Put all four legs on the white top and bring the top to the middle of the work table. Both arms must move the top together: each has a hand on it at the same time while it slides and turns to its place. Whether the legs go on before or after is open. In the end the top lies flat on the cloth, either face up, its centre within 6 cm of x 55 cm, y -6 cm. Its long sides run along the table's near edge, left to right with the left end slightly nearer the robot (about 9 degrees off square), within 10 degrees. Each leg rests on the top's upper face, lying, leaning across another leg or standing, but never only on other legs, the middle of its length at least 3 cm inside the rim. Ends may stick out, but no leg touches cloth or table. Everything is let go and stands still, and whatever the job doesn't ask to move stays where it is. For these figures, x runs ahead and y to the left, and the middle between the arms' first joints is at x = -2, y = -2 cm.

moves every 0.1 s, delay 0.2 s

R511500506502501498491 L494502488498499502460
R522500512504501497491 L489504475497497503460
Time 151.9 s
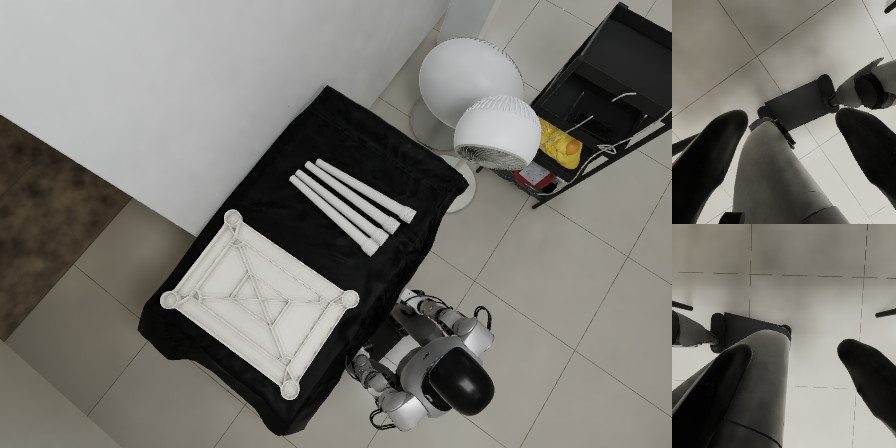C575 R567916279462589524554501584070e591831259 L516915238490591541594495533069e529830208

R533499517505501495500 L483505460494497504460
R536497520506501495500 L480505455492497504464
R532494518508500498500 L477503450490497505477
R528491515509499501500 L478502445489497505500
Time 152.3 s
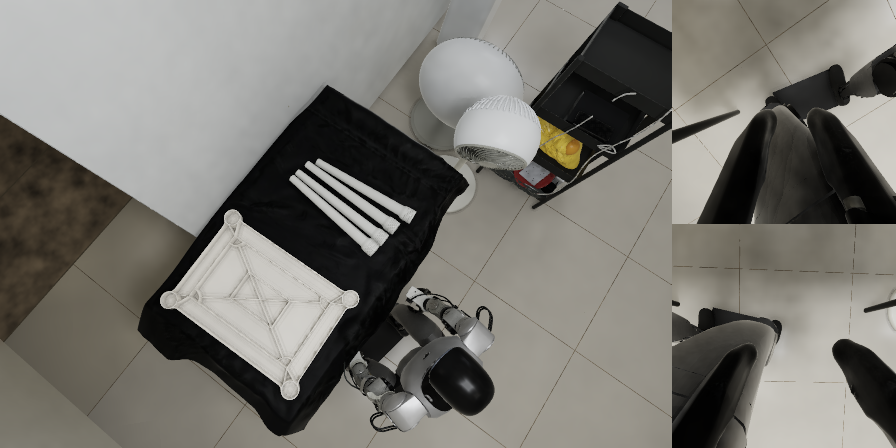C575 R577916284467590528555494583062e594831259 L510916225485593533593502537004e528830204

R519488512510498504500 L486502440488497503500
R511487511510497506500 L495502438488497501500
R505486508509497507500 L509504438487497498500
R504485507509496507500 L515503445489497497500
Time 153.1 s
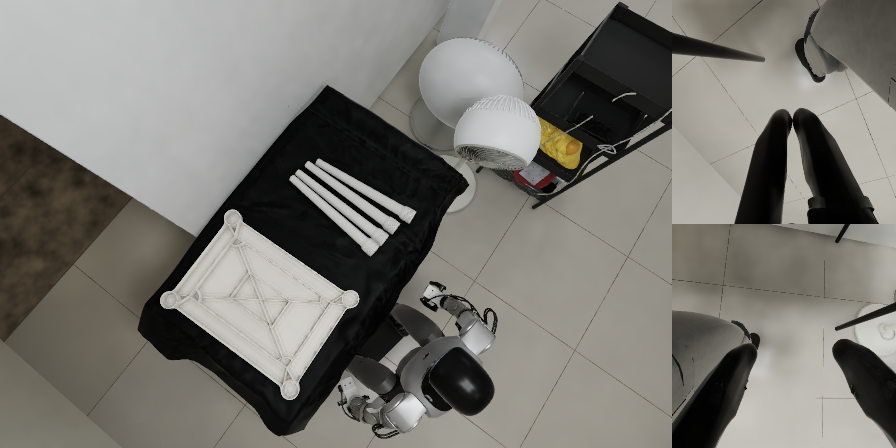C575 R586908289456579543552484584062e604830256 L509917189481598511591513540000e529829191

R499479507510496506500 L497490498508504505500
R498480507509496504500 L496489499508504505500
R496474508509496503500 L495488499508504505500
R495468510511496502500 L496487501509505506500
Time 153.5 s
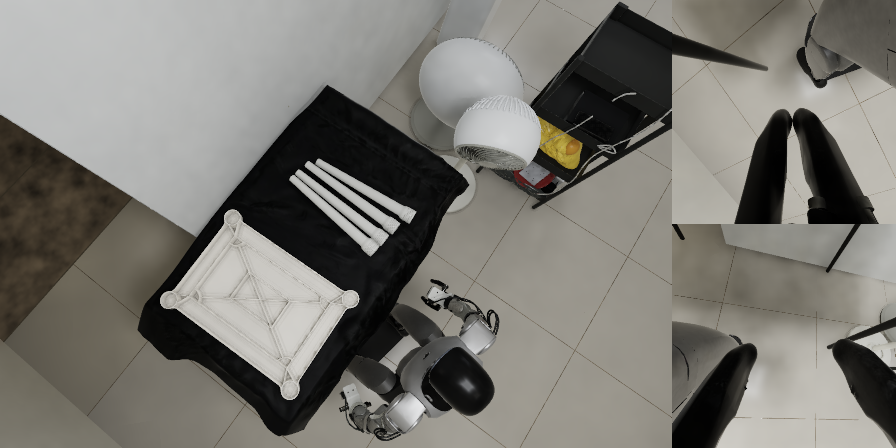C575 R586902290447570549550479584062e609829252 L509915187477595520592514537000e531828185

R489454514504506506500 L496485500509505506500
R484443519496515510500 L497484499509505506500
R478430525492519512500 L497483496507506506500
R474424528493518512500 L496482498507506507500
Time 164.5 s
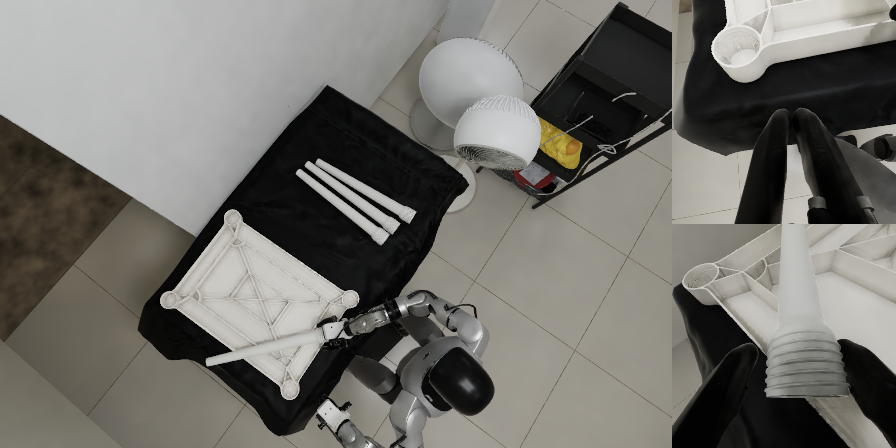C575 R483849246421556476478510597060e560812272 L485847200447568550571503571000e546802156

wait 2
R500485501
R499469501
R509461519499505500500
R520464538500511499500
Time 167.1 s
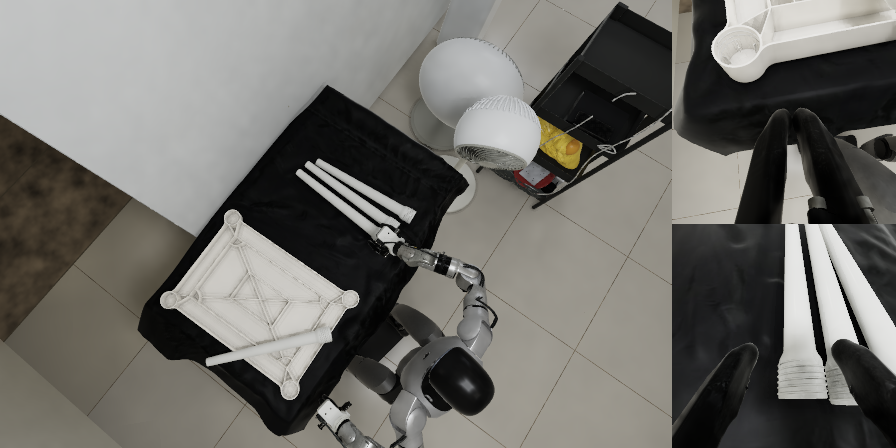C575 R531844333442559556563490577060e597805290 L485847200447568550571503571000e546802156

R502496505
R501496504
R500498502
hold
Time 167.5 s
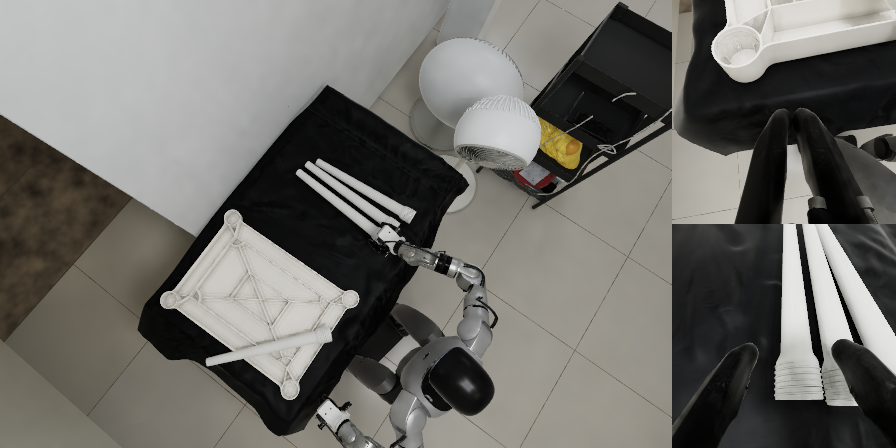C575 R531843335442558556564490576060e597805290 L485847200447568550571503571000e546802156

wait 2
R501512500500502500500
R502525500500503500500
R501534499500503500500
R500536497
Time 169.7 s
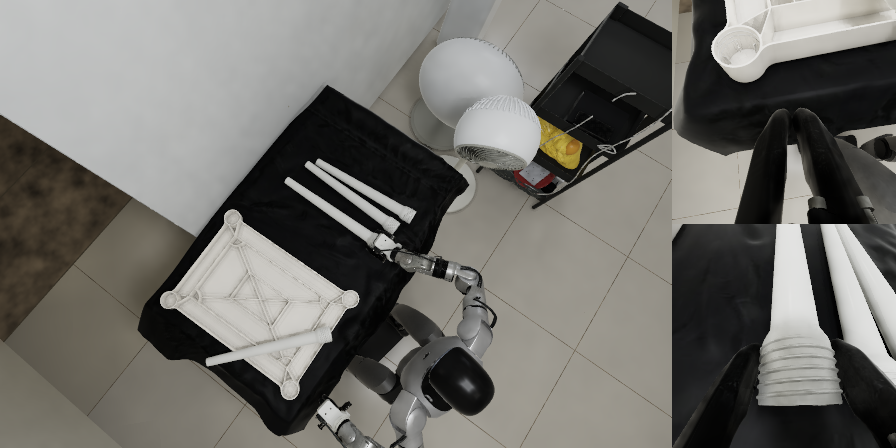C575 R525844326435556552555487582050e596807289 L485847200447568550571503571000e546802156

R495489497
R498491502501501503490
R498492503500501503490
R498492503500501503490
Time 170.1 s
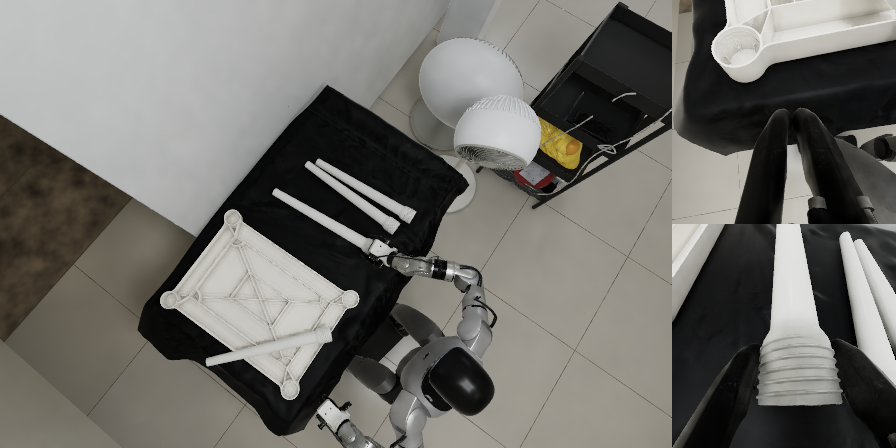C575 R523842323433556549552487585050e596806290 L485847200447568550571503571000e546802156

R498493502
R498495501
R499496501
R500498501
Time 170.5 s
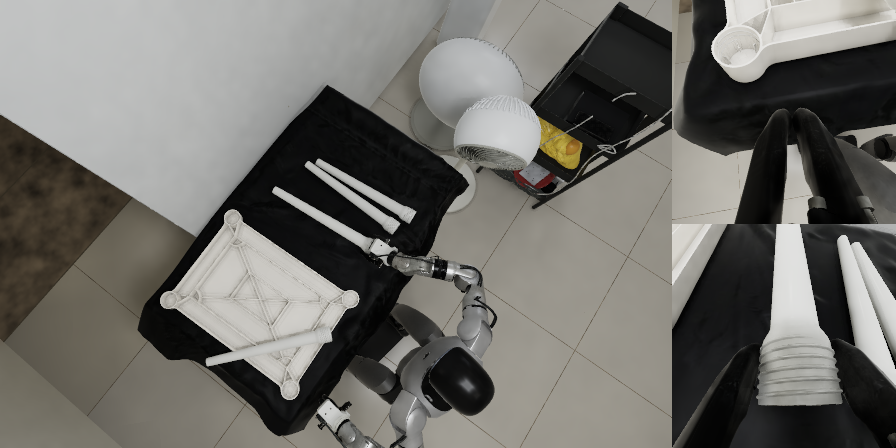C575 R522840323433555550552488584050e596806290 L485847200447568550571503571000e546802156

hold
hold
hold
hold
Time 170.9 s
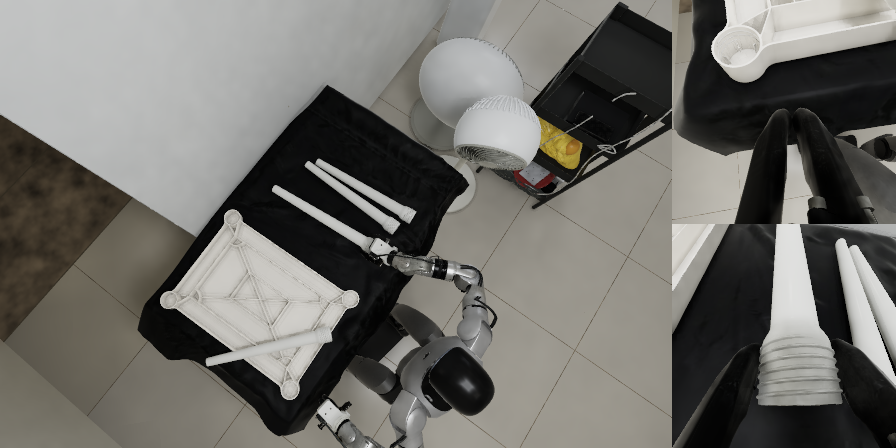C575 R522839324432554550553488584050e596806290 L485847200447568550571503571000e546802156

R490501488500494500490
R480501476499488500490
R467503459498479501490
R459505448498473500490
R456506442498472500490
R457507441499473499490
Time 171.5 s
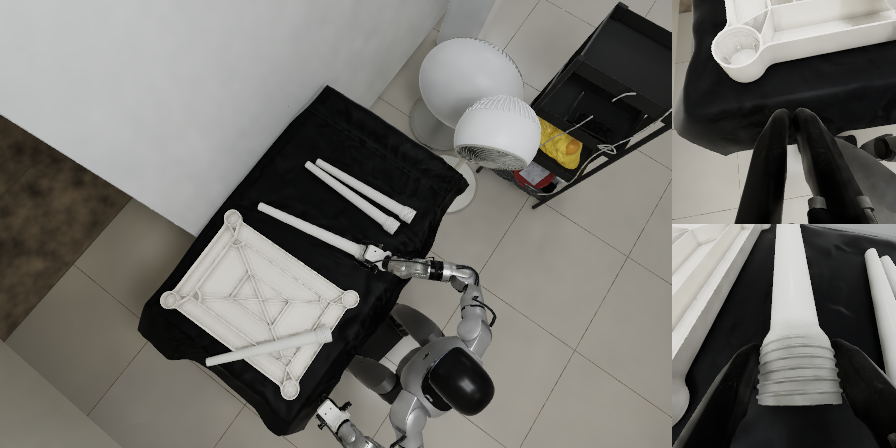C575 R511839311422553533534492594050e590806290 L485847200447568550571503571000e546802156

R460508439499474499490
R462508439499476499490
R464508439499479500490
R466508438500481500490
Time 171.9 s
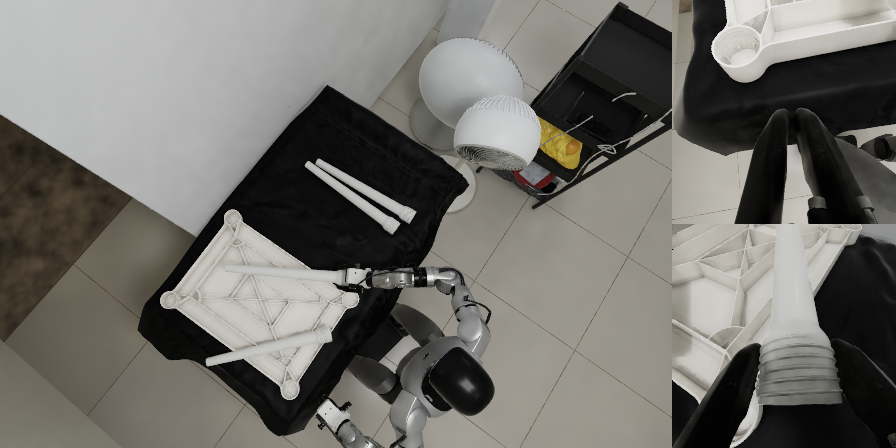C575 R495839289415552503502496600050e578807287 L485847200447568550571503571000e546802156

R472513446501485498490
R476518454501487497490
R487525475502493495490
R495528492503497495490
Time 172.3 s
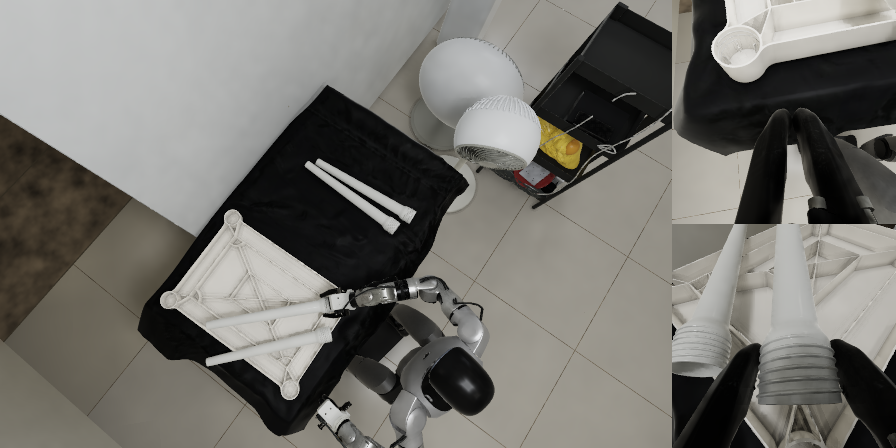C575 R483842267416552484481498598050e566808281 L485847200447568550571503571000e546802156

R500520499503499496514
R501511499502499498512
R502506496501498499509
R503506496
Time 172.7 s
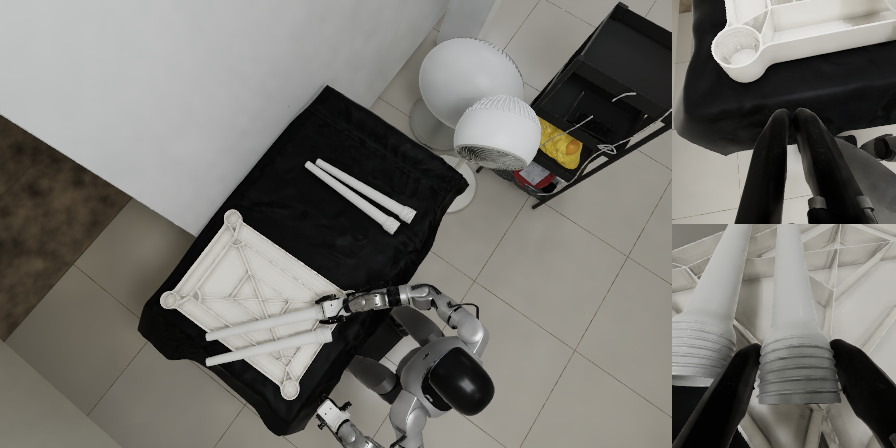C575 R481847266418554484479497598060e562809277 L485847200447568550571503571000e546802156

R502506496
R503507495
R502506497
R502504498
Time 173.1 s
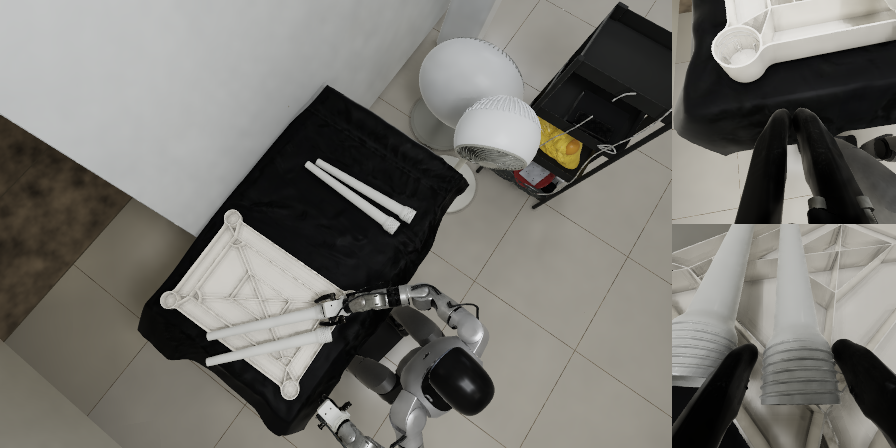C575 R481847266418554483478497598060e562809277 L485847200447568550571503571000e546802156

hold
hold
hold
hold
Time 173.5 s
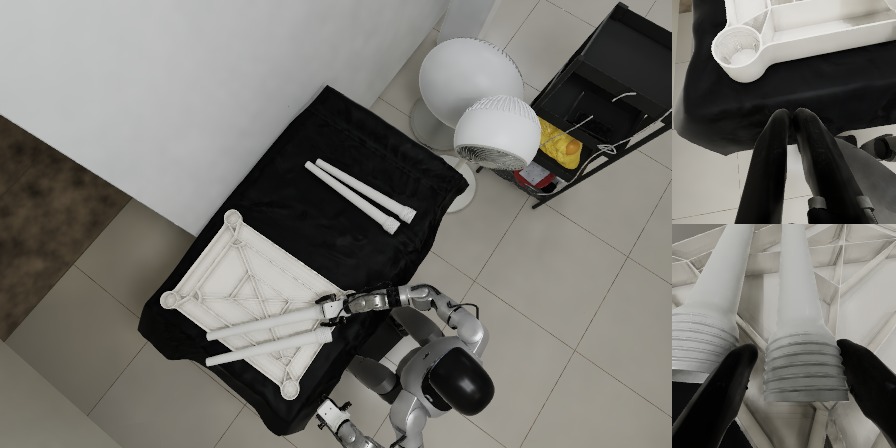C575 R482849265419555483478497597060e562809277 L485847200447568550571503571000e546802156

R500484499
R500469499
R512462516499506500500
R525464533499512500500
R538476549499517500500
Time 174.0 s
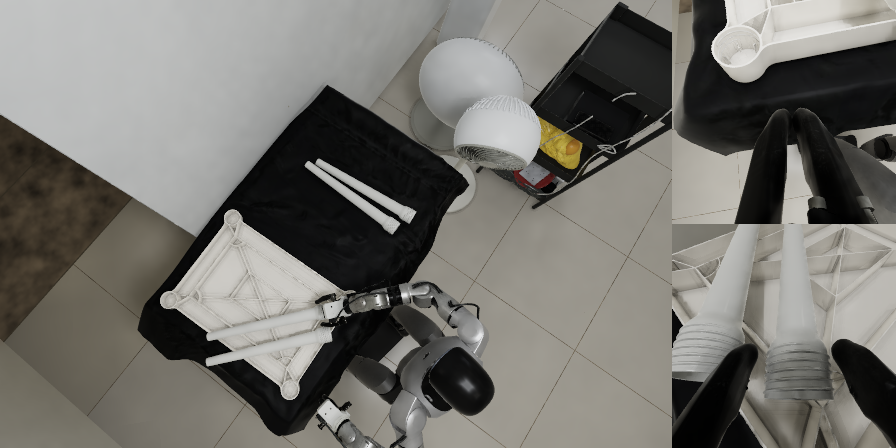C575 R483841267419556485479495598060e566807281 L485847200447568550571503571000e546802156

R544487554499519500500
R546492559499520500500
R545492561500520501500
R545493563500521502500
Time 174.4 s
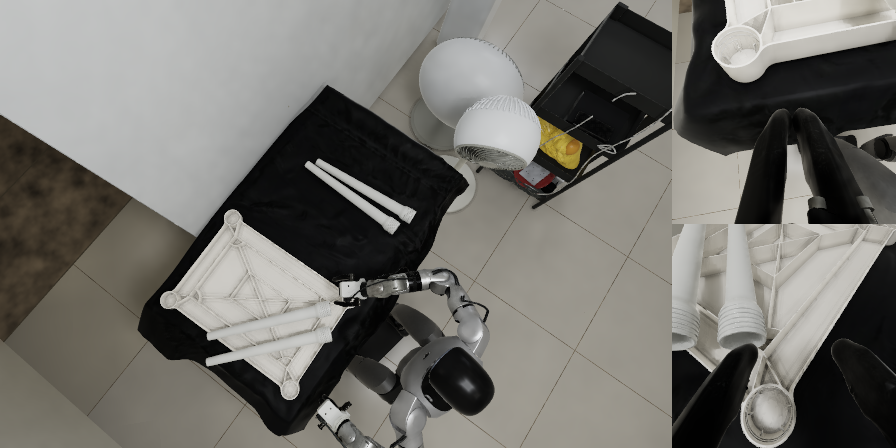C575 R500838289419559506503494600060e580805289 L485847200447568550571503571000e546802156

R545495565500521502500
R544496566501522502500
R545499568501522502500
R546503570501523502500
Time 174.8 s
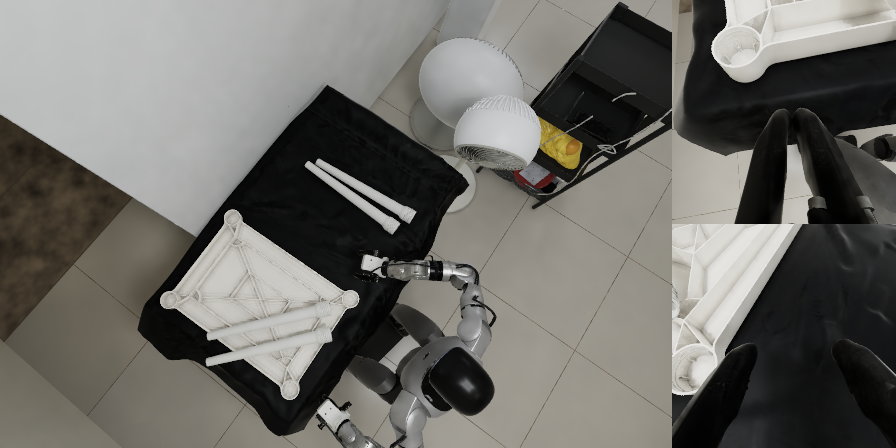C575 R518839312425560528529491595060e594803291 L485847200447568550571503571000e546802156

R548504572502523502500
R543503565502520502500
R540502559503518501500
R530501543503514501500
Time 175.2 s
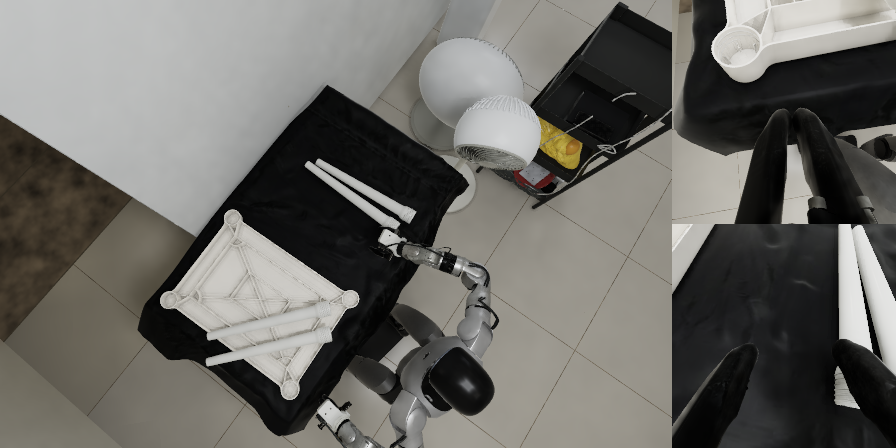C575 R534842334434560546552491585060e600802291 L485847200447568550571503571000e546802156

R522500531502510500500
R511497517501505501500
R507497510501503501500
R504496506
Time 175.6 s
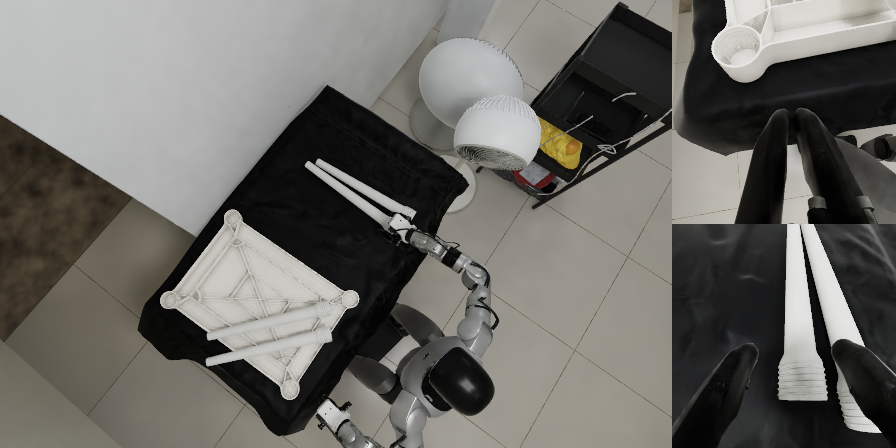C575 R541844344440560554561490579060e601802291 L485847200447568550571503571000e546802156

R503495505
R503496505
R503496505
R503497504
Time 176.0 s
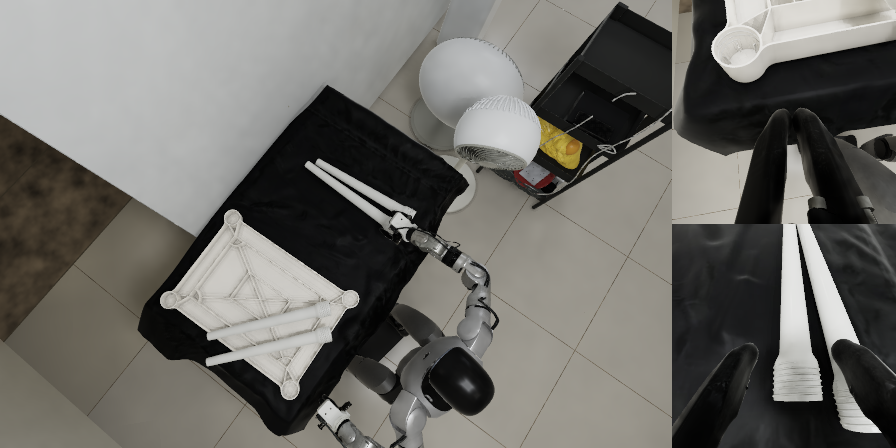C575 R541843345440559554561490579060e601802291 L485847200447568550571503571000e546802156

R503498503
R502499502
hold
hold
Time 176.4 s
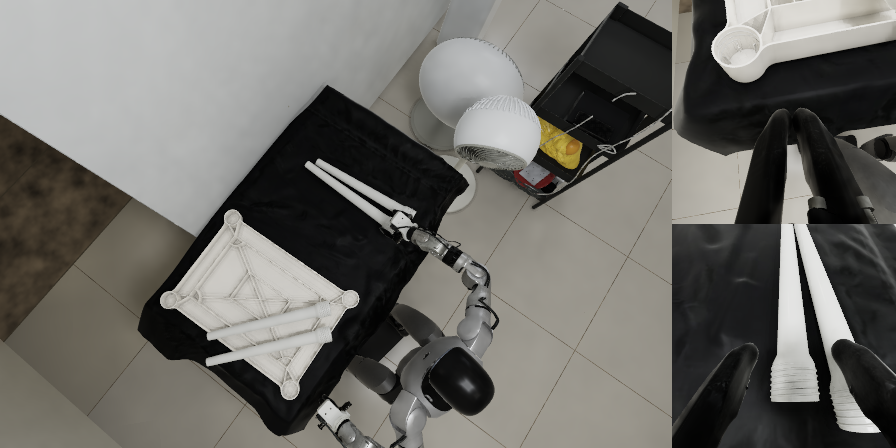C575 R542843345440558555562490578060e601802291 L485847200447568550571503571000e546802156

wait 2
R501513500
R501526500500501499500
R501534500
R500535498
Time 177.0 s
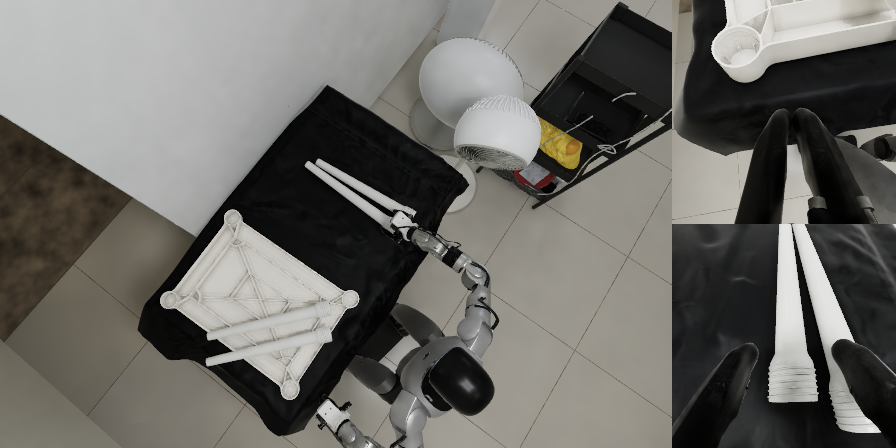C575 R542846346441558556563490577060e600804290 L485847200447568550571503571000e546802156

R501530499
R500526498
R501517499
R501510498
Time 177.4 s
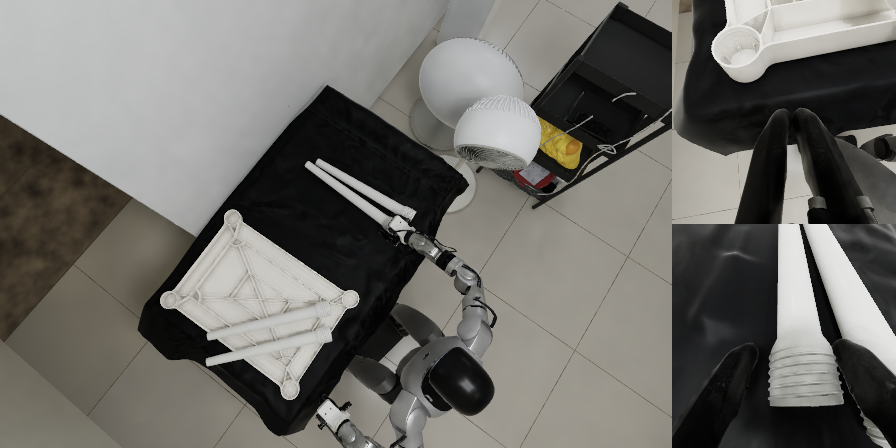C575 R542857345441558556564490577060e596809289 L485847200447568550571503571000e546802156

R500505498500500499460
R498504497500499500460
R498504496499499500460
R498504496499499499460
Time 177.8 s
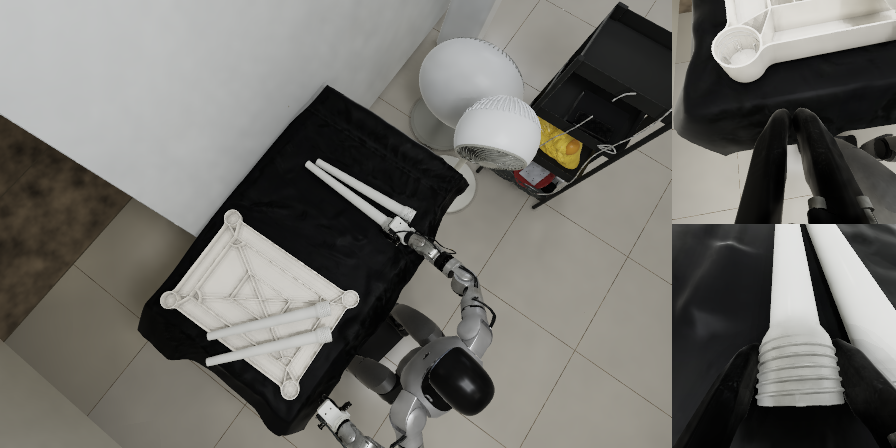C575 R543858346441558557564490577049e594810288 L485847200447568550571503571000e546802156

R499504496499499499460
R497487495500498500490
R496469494501496502490
R485455482502492504490
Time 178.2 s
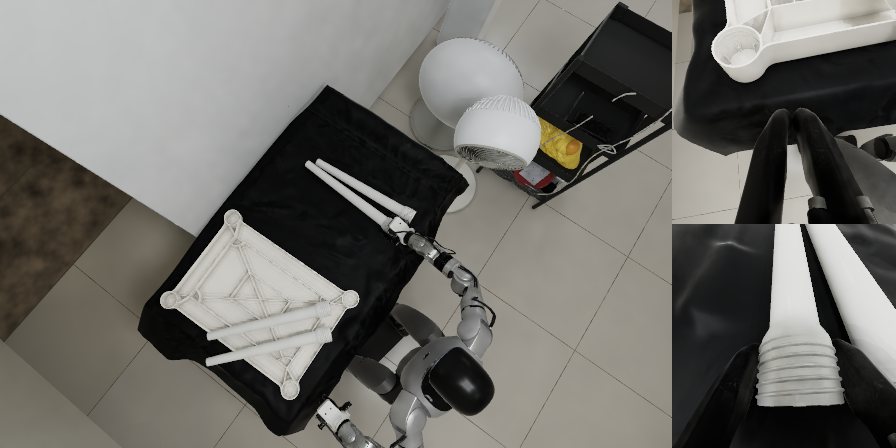C575 R543858345441558556563488577050e596809288 L485847200447568550571503571000e546802156

R473447473503489506490
R471456472502489505490
R476467476502491504490
R485478489502496503490
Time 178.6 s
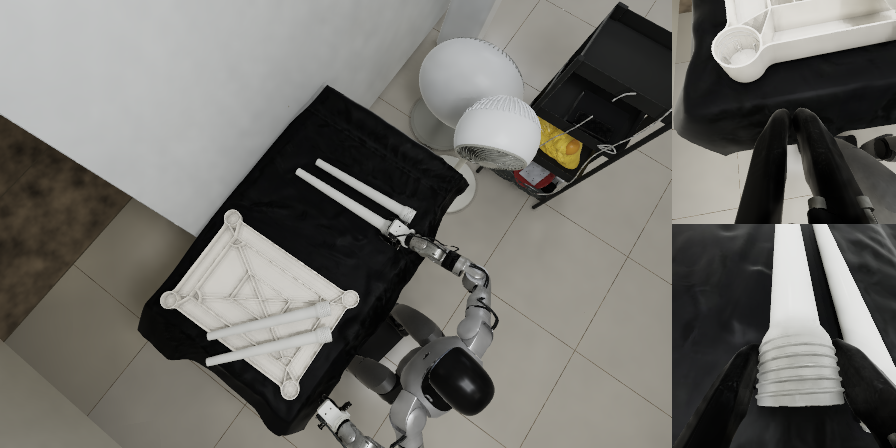C575 R539846339435557551555488583050e602804290 L485847200447568550571503571000e546802156

R492484498502499503490
R496488504501501503490
R497489505501501504490
R497489505501501504490
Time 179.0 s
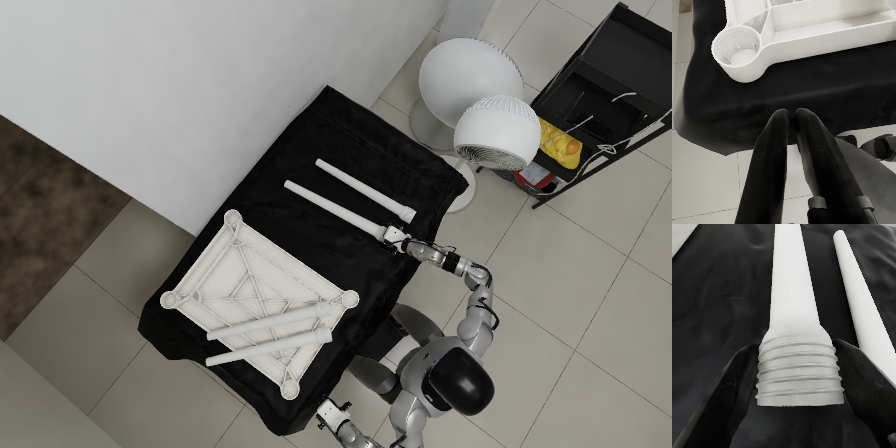C575 R534842333432557547549487586050e603802290 L485847200447568550571503571000e546802156

R497488505501501504490
R498491504501501503490
R499494503
R499497501
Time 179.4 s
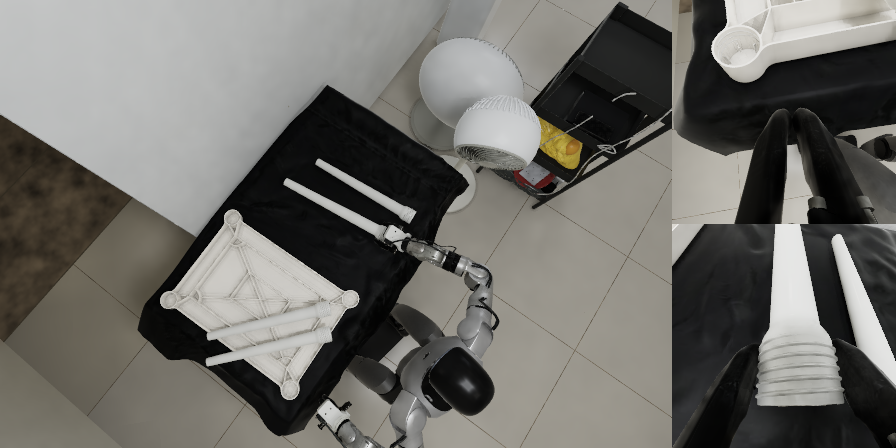C575 R534841334431555547550488586050e603802291 L485847200447568550571503571000e546802156

hold
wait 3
R488500490500495500490
R476501479500490500490
R460504462500483500490
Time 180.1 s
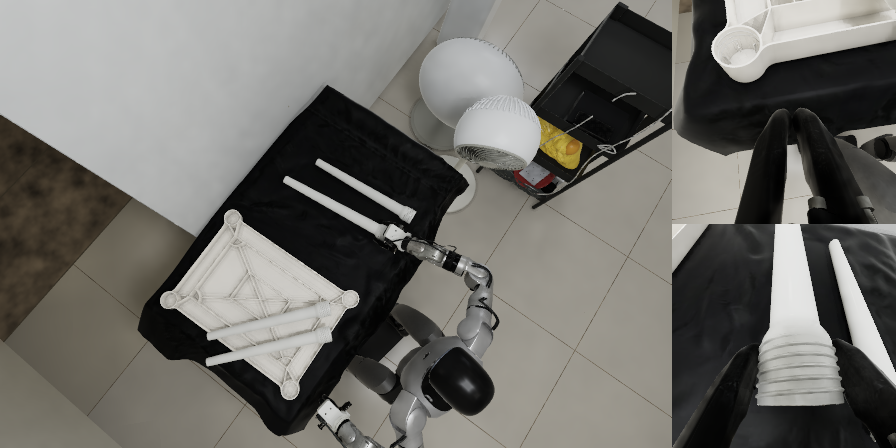C575 R533839334430554548550489586050e601802291 L485847200447568550571503571000e546802156

R452507452500478499490
R447508446500476498490
R448508447501477498490
R450511448501478498490
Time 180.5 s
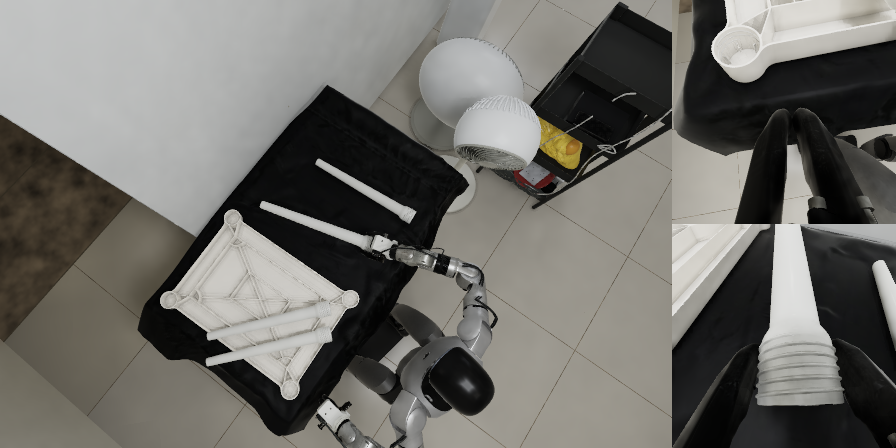C575 R518839322421552532532491594050e595804291 L485847200447568550571503571000e546802156

R450511448501478498490
R450510447501478498490
R451509448502479498490
R459515455502482497490
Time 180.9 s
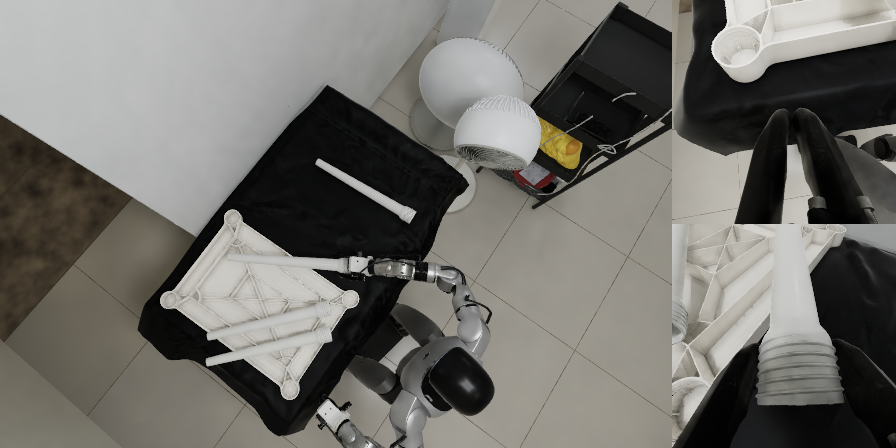C575 R498840302415551509505491599050e580806289 L485847200447568550571503571000e546802156

R466521463502485496490
R482527481503492494490
R495530495504497493490
R502522502504499495514
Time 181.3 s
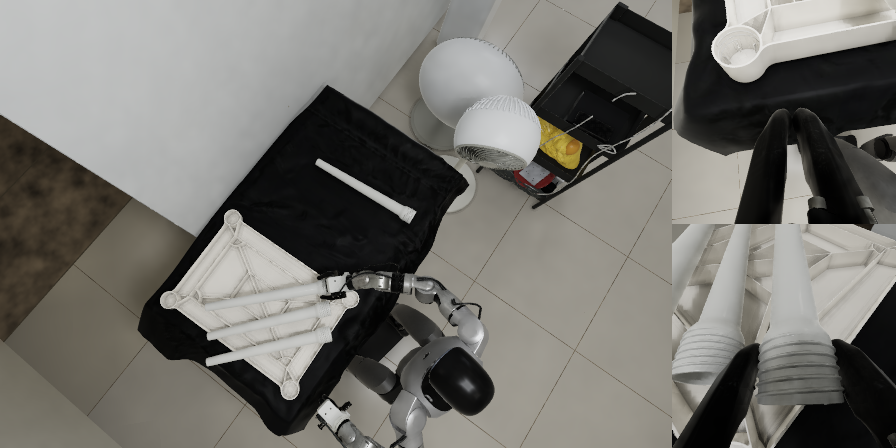C575 R481844284416552488482493598050e563805280 L485847200447568550571503571000e546802156

R502511500503498497512
R500504497502498498509
R501505495502498497500
R501506495502498498500
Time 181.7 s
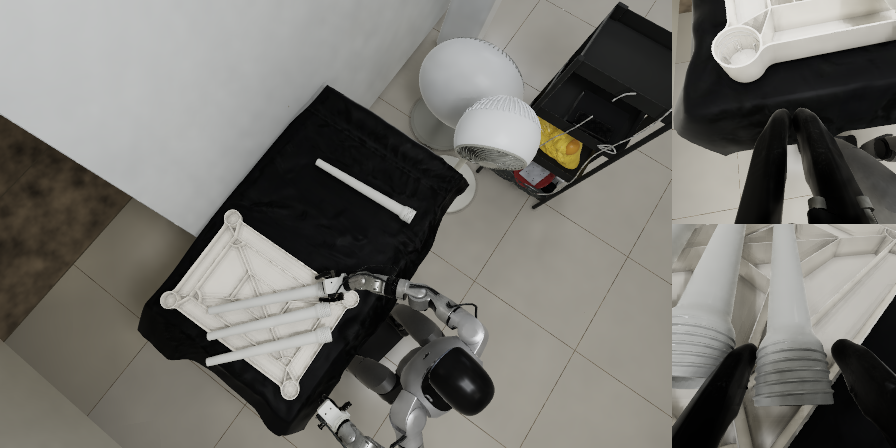C575 R481848286417554491483491598060e559806276 L485847200447568550571503571000e546802156

R502506495502497498500
R501504496501498498500
R501503497
R501502499
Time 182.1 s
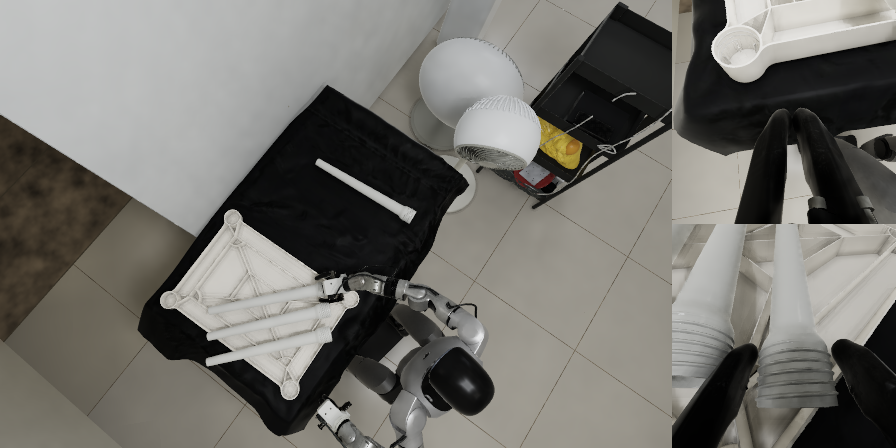C575 R481849285417556490482490598060e559806276 L485847200447568550571503571000e546802156

hold
hold
R500486499
R500473498
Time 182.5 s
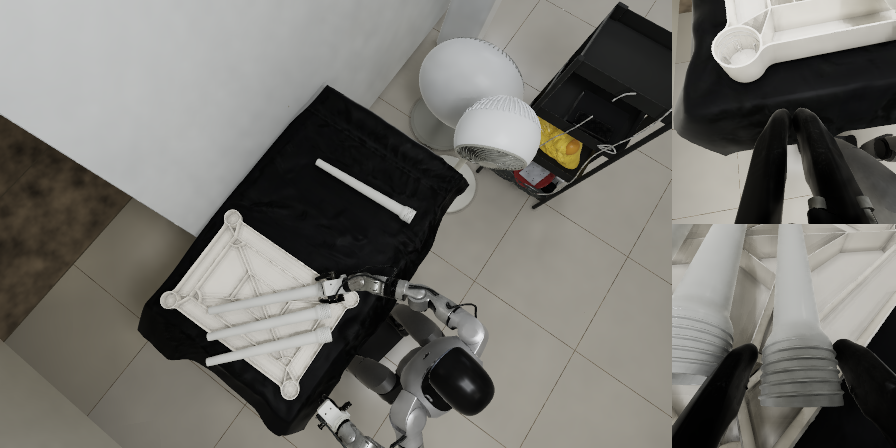C575 R481849285418556490481490598060e559805277 L485847200447568550571503571000e546802156

R512464507500503499500
R523463514500507499500
R539475530501512498500
R548488535501514498500
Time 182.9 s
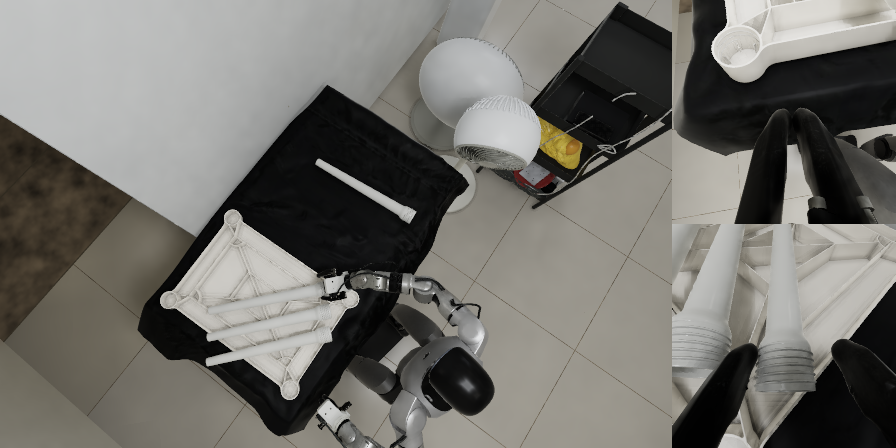C575 R486840290419558496485487598060e567803284 L485847200447568550571503571000e546802156

R553494542502516498500
R551493543503516499500
R550493545503516499500
R551493549503516499500
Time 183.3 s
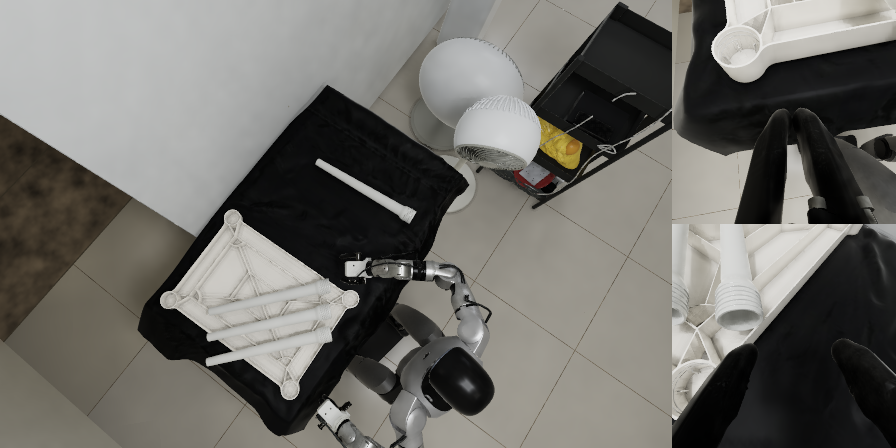C575 R506839306423563514504483598060e583800292 L485847200447568550571503571000e546802156

R553495551504517499500
R553496551504518499500
R552498551504518499500
R553498554505518499500
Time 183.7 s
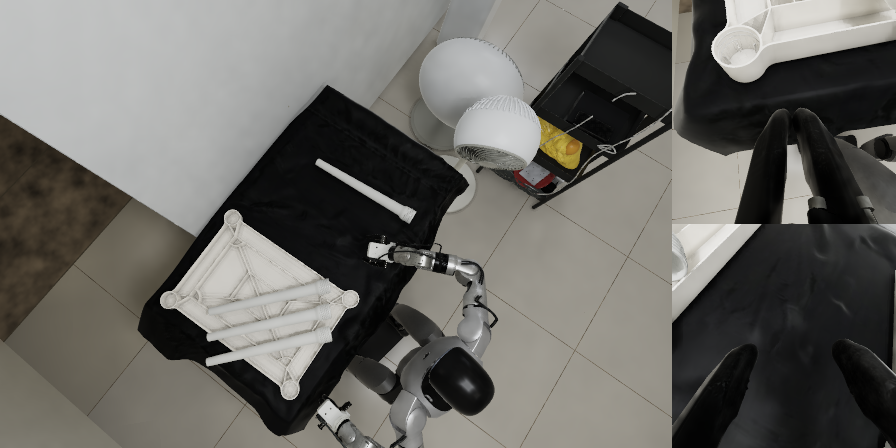C575 R527840323432566532522477595060e597798293 L485847200447568550571503571000e546802156

R555500555505518499500
R556501556506518499500
R549500550506516499500
R543499543506514499500
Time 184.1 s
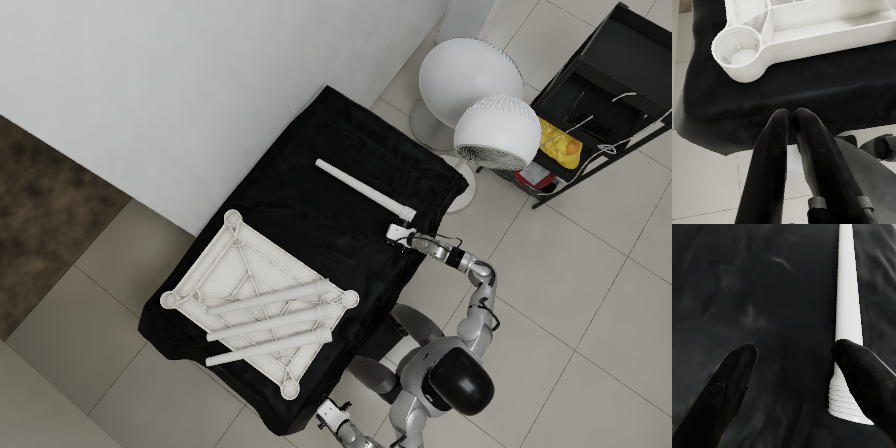C575 R543841338441566546538473588060e604796292 L485847200447568550571503571000e546802156

R532498531504510499500
R524498523503507499500
R514497514502505500500
R508496508502503501500
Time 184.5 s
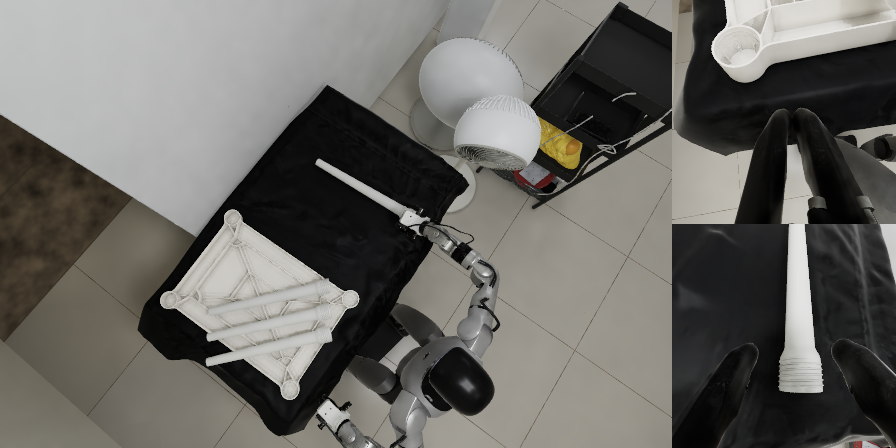C575 R556843351450565556549468581060e605796292 L485847200447568550571503571000e546802156

R505496505
R505496505
R505496505
R505496505
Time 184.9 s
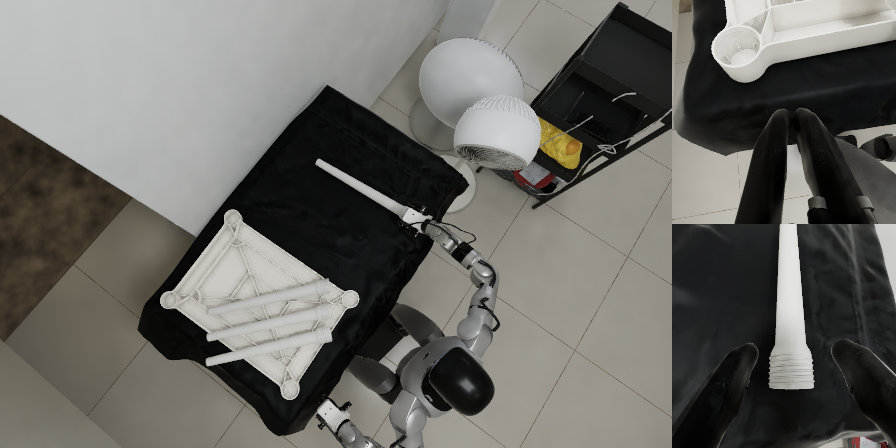C575 R557843352450565557549467581060e605797292 L485847200447568550571503571000e546802156

R505497504
R504498503
R502499502
hold
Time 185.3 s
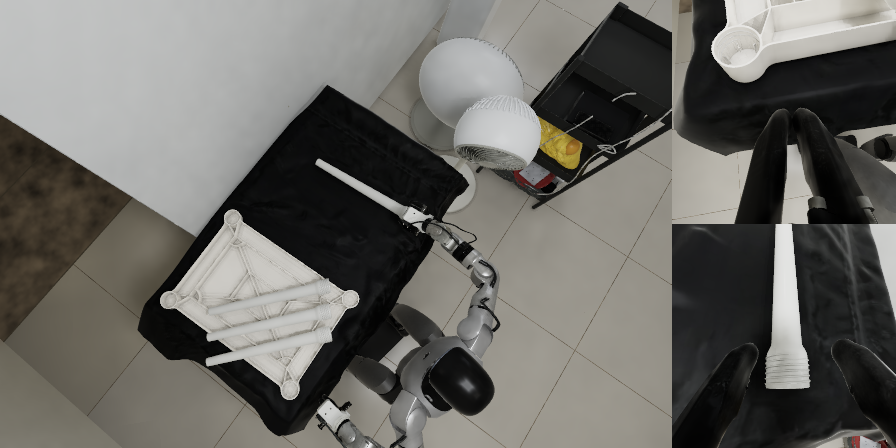C575 R558842353450564558551467580060e605797292 L485847200447568550571503571000e546802156

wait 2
R500512504
R501524508
R503533507
R504534505
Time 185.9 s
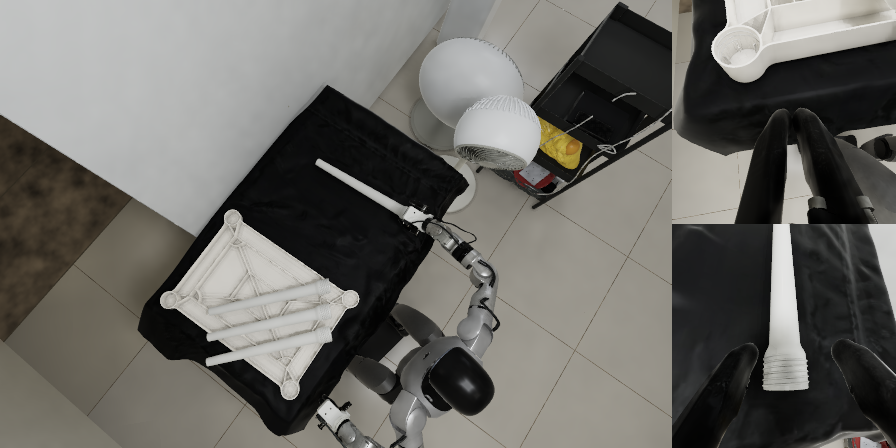C575 R557846354450563559551468579060e603799291 L485847200447568550571503571000e546802156

R503529502
R503526501
R502515501
R502508500
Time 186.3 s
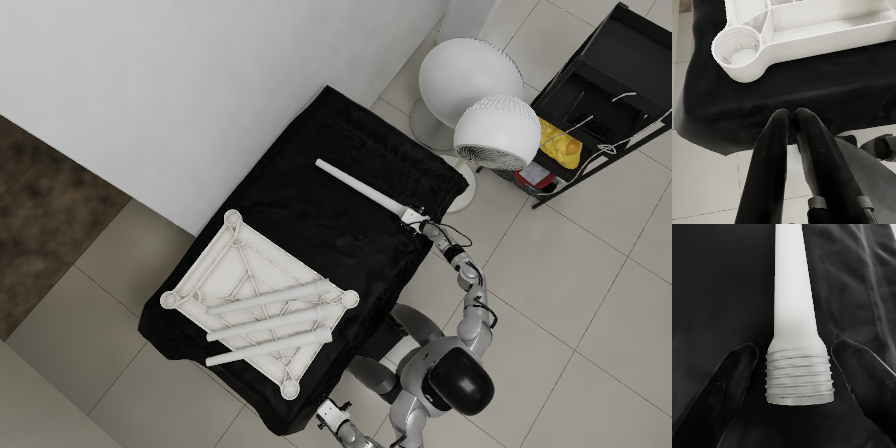C575 R558856355450564559552468579060e597805291 L485847200447568550571503571000e546802156

R501503499500499498460
R498503497500498499460
R498503497499498498460
R498503497499498499460
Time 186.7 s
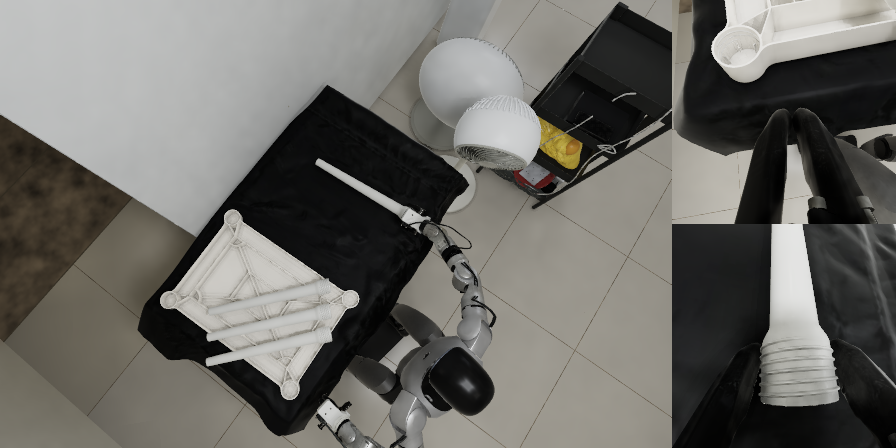C575 R559857356451563560552467578050e594807290 L485847200447568550571503571000e546802156

R499503497499499499460
R498486497500498501490
R497470495500497502490
R486458481497492506490
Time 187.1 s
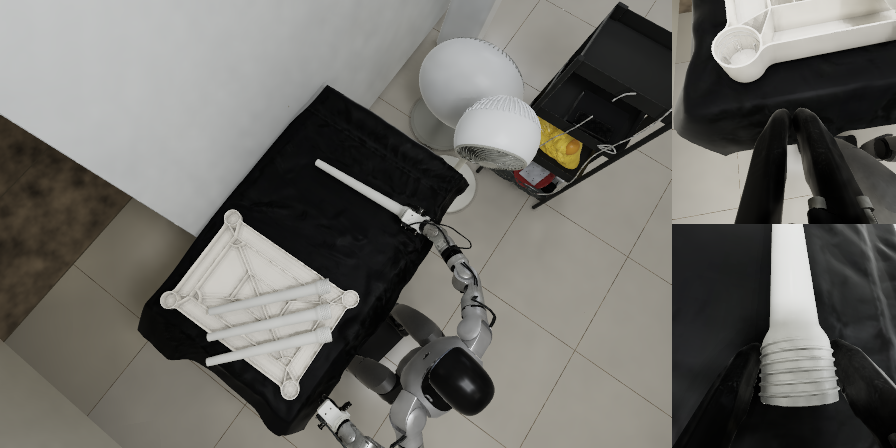C575 R560857355451564559550465579050e597805290 L485847200447568550571503571000e546802156

R472454469495489510490
R470462467494488510490
R473471473494491509490
R485482487496496506490
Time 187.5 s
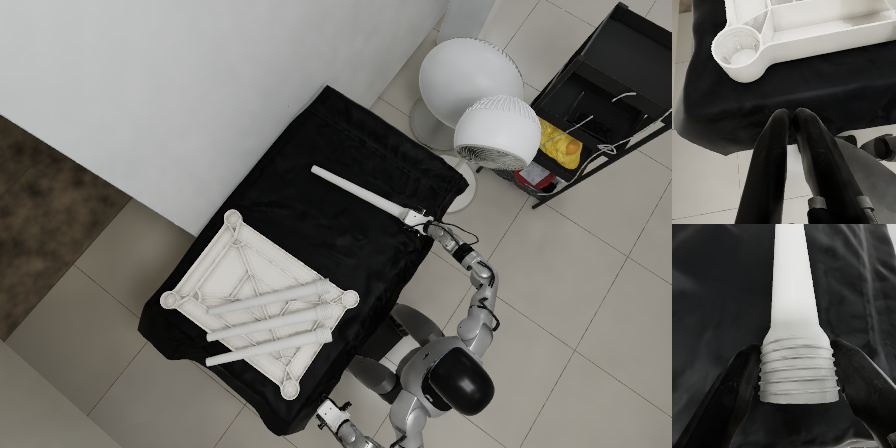C575 R555844347442564550542471586049e606798291 L485847200447568550571503571000e546802156

R492488496499499505490
R495489502501500504490
R496489504502501504490
R497489505502501503490
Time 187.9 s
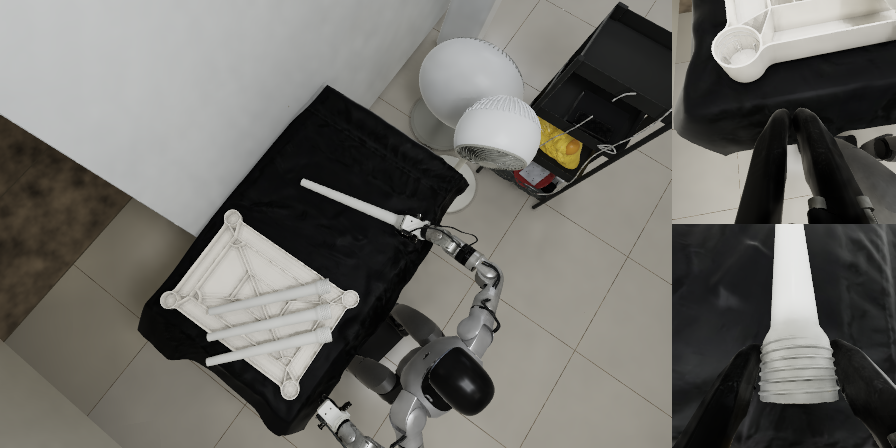C575 R552842343438565544539477589049e608796291 L485847200447568550571503571000e546802156

R497489505502501503490
R498492504501501503490
R499495502
R499497502
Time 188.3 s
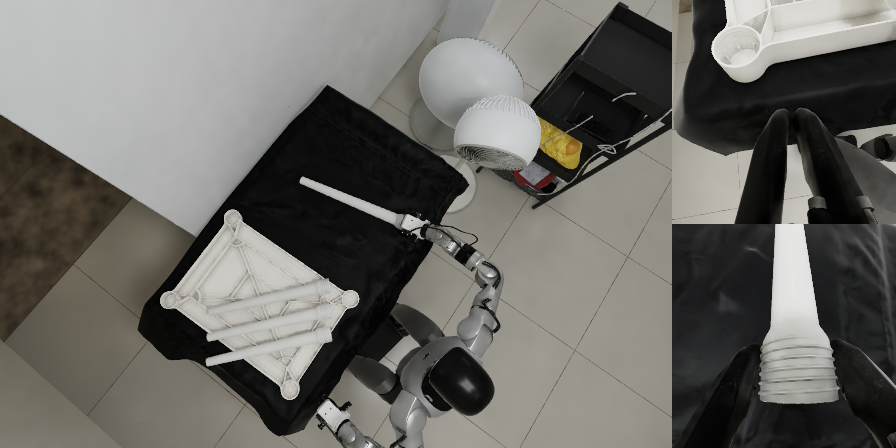C575 R552841344437563545540476588049e608795291 L485847200447568550571503571000e546802156

hold
hold
hold
hold
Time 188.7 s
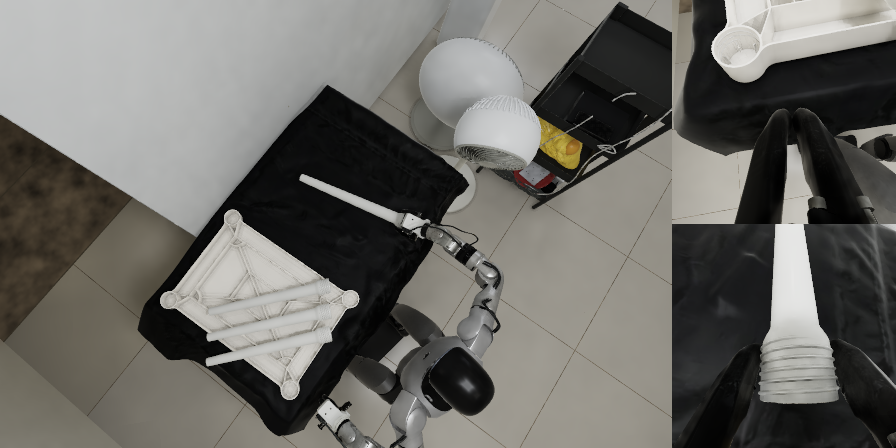C575 R552840344437563546541477588049e608795291 L485847200447568550571503571000e546802156

R485500490500496500490
R472501481500492501490
R454502468500486501490
R445504460501484500490
R439504456501482499490
